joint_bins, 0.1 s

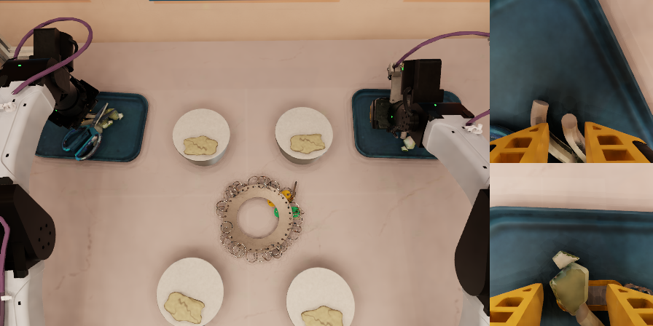R joints 1 134 100 -23 5 -1, 570 -318 19, 54 -9 -84, -2 -100 9, 41. L joints 3 151 141 -62 -8 -54, 571 360 29, 27 17 -95, 83 -55 14, 21. Camera 149 -6 773, 37 1 -93, 0 -100 -1

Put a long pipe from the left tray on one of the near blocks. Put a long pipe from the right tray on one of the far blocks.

128 128 127 129 128 128 113 128 128 127 128 128 128 55
